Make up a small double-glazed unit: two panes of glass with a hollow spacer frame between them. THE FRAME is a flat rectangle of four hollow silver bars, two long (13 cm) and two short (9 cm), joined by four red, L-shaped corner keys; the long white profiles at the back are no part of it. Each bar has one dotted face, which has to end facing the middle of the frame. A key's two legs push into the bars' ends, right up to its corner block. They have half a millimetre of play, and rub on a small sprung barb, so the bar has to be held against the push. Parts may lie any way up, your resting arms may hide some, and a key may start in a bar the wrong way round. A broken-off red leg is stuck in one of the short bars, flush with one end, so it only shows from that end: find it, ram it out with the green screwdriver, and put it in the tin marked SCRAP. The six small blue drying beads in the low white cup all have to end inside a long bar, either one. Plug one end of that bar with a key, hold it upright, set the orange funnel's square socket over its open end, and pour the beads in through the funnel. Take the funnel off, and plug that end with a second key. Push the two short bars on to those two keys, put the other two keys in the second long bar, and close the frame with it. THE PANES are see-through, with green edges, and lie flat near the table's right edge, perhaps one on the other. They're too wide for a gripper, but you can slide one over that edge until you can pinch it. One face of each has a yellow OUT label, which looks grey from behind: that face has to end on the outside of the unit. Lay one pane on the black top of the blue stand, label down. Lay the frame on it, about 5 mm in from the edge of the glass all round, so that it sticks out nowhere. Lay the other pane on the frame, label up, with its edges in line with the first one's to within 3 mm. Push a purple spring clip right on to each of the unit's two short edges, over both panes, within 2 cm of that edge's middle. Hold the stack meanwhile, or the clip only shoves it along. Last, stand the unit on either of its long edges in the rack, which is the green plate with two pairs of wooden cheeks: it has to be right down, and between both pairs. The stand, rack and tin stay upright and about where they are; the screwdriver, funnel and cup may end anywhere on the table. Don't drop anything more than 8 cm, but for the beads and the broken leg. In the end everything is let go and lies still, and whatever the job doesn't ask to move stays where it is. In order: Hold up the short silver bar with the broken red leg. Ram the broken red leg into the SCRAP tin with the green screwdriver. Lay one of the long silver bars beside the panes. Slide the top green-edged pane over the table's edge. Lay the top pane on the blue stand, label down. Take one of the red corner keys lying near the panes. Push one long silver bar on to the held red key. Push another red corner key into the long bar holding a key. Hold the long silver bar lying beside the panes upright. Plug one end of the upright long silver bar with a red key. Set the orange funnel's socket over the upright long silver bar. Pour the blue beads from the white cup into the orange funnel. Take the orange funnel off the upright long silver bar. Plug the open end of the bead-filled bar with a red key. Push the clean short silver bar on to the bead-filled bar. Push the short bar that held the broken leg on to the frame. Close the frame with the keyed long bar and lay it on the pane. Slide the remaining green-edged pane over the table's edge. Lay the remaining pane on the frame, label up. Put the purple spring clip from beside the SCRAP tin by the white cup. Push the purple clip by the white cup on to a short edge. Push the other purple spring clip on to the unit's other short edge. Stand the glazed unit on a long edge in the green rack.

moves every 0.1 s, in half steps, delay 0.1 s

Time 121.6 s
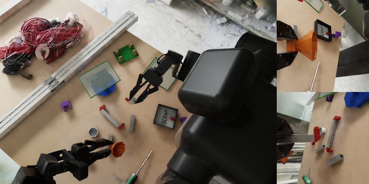C574 R493694294438549439577523440018e613687325 L473702247573563525501537407025e459625180

L527470535505484481490
L530462548505480478490
L526470538504484483490
L525468536506484482490
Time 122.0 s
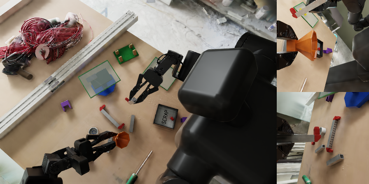C574 R493694294438549439577523440018e613687325 L479696256577552537517539409025e460626178

L528460547508480478490
L525468536506486482490
L527468535505484481490
L528460547506480476490
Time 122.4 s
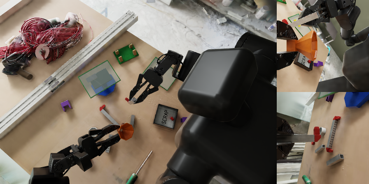C574 R493694294438549439577523440018e613687325 L483689263578541547531540413025e462626176

L527468535506484482490
L525470536506484482490
L530462545506480476490
L527468535505486481490
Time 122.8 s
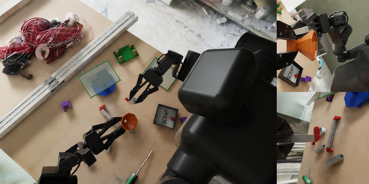C574 R493694294438549439577523440018e613687325 L488681272575526560549538422025e463626173

L527468535505486481490
L527462548506480476490
L527470535505486481490
L524474529503488485490
